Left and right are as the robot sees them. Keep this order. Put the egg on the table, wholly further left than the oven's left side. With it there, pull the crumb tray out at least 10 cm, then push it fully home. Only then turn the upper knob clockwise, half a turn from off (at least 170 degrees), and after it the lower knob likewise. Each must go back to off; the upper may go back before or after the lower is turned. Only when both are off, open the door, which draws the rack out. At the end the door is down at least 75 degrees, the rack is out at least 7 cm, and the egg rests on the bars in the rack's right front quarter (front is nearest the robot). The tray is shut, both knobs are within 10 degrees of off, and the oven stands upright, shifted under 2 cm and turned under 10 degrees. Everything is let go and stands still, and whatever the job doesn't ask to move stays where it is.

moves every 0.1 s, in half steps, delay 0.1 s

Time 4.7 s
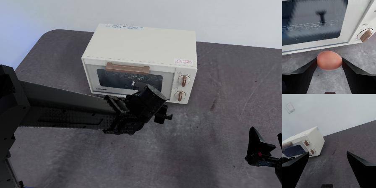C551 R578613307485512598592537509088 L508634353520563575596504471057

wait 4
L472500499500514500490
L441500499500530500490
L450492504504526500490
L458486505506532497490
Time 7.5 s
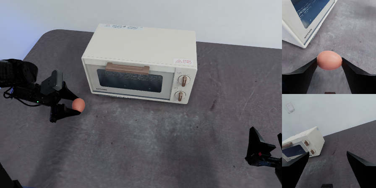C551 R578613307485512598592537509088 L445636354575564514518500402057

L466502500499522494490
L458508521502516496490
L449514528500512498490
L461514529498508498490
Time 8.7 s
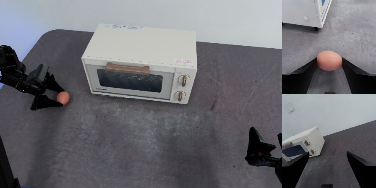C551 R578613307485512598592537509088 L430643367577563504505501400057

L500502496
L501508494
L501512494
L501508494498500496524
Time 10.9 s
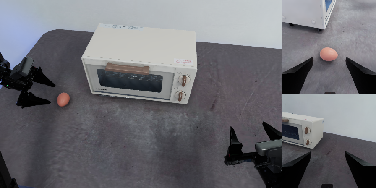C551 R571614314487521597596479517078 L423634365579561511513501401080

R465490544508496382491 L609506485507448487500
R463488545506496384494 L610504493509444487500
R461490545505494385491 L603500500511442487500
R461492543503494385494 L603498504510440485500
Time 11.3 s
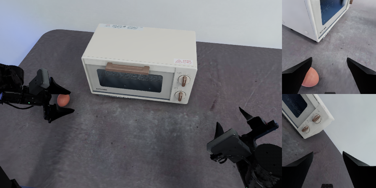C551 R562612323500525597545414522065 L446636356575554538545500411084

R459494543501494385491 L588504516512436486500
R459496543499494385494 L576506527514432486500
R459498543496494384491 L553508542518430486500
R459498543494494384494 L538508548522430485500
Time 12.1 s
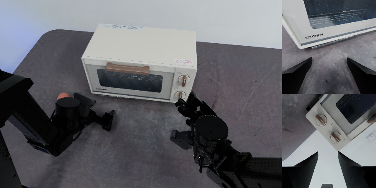C551 R539610341519516597417451525043 L467646359540542582590501456084

R466508534488494399493 L495480509508492497500
R473508527488496415500 L497484506506496497500
R486508516492500451500 L497486506506496497500
R498510504495500476500 L497486506508496497500
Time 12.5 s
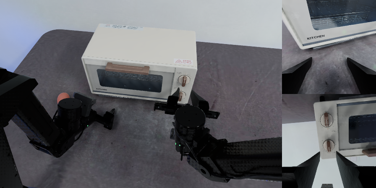C551 R531611347522510597402500522037 L467645360539541582590501457084

R504508500497502492500 L496486504506496497500
R502508500 L498494502
R502508500
R502508500
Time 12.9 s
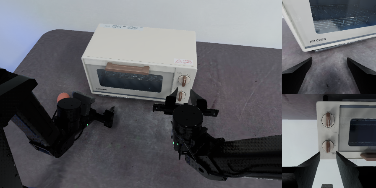C551 R531612347522510597403503522037 L466644360538539584591501459084

R502506500
R502504500
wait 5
L505508522
L509516543
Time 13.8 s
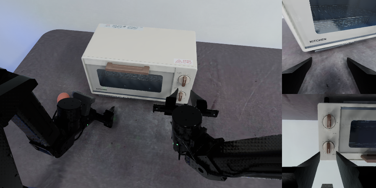C551 R531612347523511597403504523037 L467645361538539584591501459084

L512512547
L510506537
L506502519
L503502506
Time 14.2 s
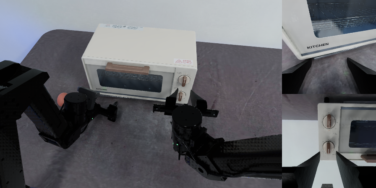C551 R531613347523511597403504523037 L468647368537539584591501459084

L502498504500502500472
L500498504500502500472
L500498502500502500485
L512498497500506498500
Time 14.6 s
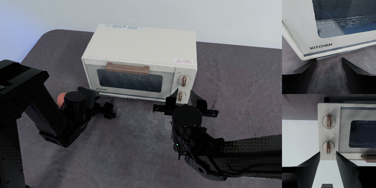C551 R531613347523511597403504523037 L467647369535539585592501461058

L512498497500506498500
L512498497500506498500
L510498497
L509496489
L508494481
L503494453496504500500
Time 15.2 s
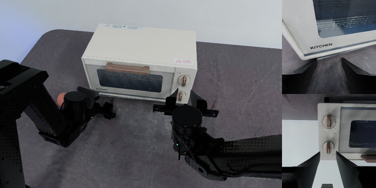C551 R531613347523511597403504523037 L467647368535540585592501461058

L500494432494504503500
L502494449
L502492449496504500500
L500492436494504501500
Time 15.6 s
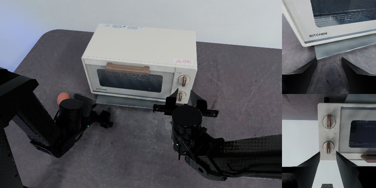C551 R531613347523511597403504523037 L465647357535545582592502460058

L502492449
L502492451496502500500
L502490445496502500500
L504490449496504500500
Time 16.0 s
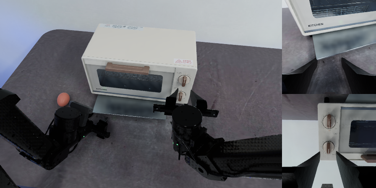C551 R531613347523511597403504523037 L464647346533550580592502461058

L506490463498504500500
L507490471498504498500
L508490485
L509490495
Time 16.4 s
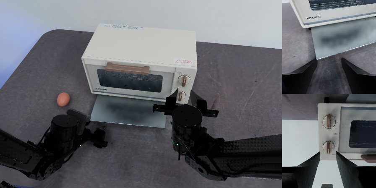C551 R531613347523511597403504523037 L463647341532553578592503460058

L510488501504502496531
L510488501504502496531
L503490506504498498517
L489492511504492502500
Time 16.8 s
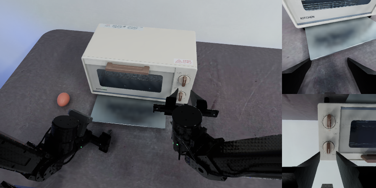C551 R531613347523511597403504523037 L466646339538553576590500456088

L489494509504492502500
L491496507502494502500
L493500505
L489504491496498504500
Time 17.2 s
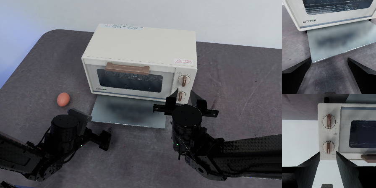C551 R531613347523511597403504523037 L465645341536551578590501457088

L487504479495498505500
L487506475493498505500
L489510477491500505500
L491510479493500505500
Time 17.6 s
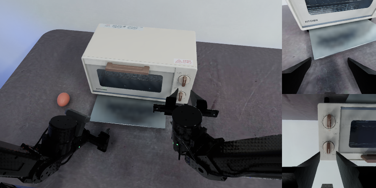C551 R531613347523511597403504523037 L464644338534553577591502458088

L493508479492500503500
L494508485494500503500
L498508486494500503469
L505508487496500502469
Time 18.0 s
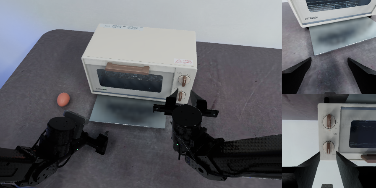C551 R531613347523511597403504523037 L463644336534555576591502458075

L503506492496500502482
L500506496
L498506496
hold
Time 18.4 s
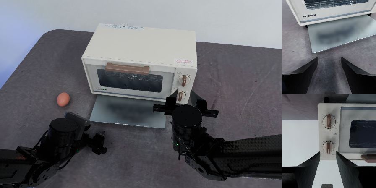C551 R531613347523511597403504523037 L464645335534556575591502458057

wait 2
L503502528506500497500
L509502559511500495500
L514492565515502492500
L516484569519504492500
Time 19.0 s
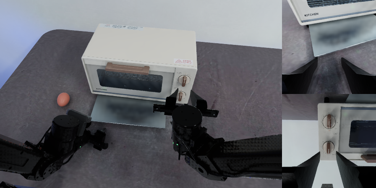C551 R531613347523511597403504523037 L464648342533555577591502460057

L519480578521504489500
L519478572521502491500
L519478572521504491500
L519478578523504491500
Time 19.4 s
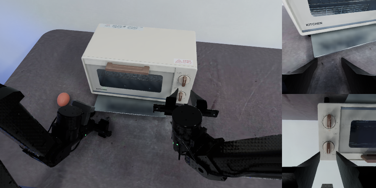C551 R531613347523511597403504523037 L466648354534548581592501460057

L518478570521504491500
L516480548515504494500
L512480537512506497500
L511482529510506497500
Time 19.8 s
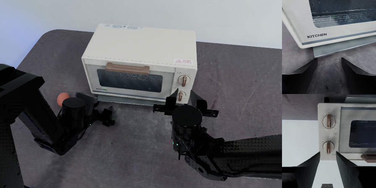C551 R531613347523511597403504523037 L467648363536543583592500461057

L511482523510504497500
L510482519508504499500
L510482515508504499500
L509482511508504499500
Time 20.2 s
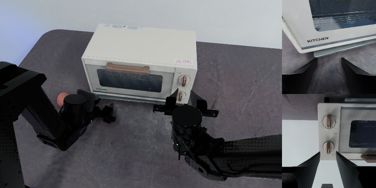C551 R531613347523511597403504523037 L467648366536542583592500461057

L509482509508504497500
L501460476508504497514
L495436444508504497514
L497450458508504499507
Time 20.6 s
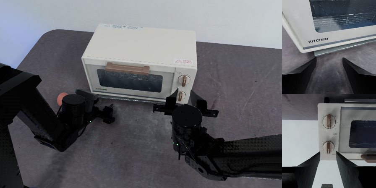C551 R531613347523511597403504523037 L467641361537539584591500459070

L498492482
L497514492
L500506496
L500506496
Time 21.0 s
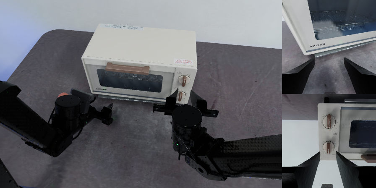C551 R531613347523511597403504523037 L467639359538538584591500459070

L500506496
L500504498
hold
hold
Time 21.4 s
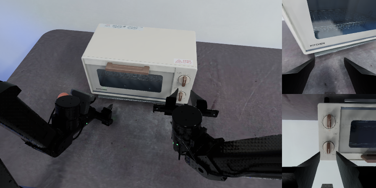C551 R531613347523511597403504523037 L467639359538539584591501458070

hold
L503524512500500500486
L507546525500500500486
L508526531504500498493
L506496532506500497500
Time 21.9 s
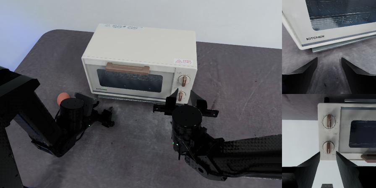C551 R531613347523511597403504523037 L467646361537541583591501459057

L505488528
L505496522
L502498518
L502498514
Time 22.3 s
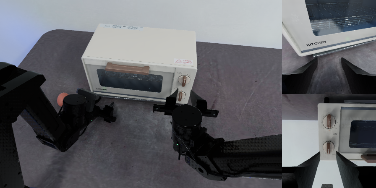C551 R531613347523511597403504523037 L468646365537539584591501459057

L501496510
L501498506
L499496492
L497494478
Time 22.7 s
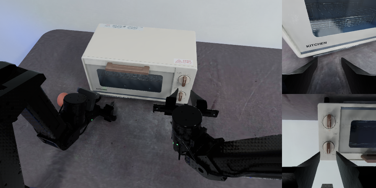C551 R531613347523511597403504523037 L468646366537540584591501459057

L498492482
L495470476504500498514
L490450465504500498514
L493466475502500498507
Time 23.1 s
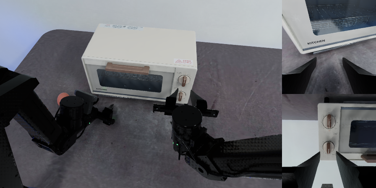C551 R531613347523511597403504523037 L467641360538538584591501458070

L497492490
L500504498
hold
hold
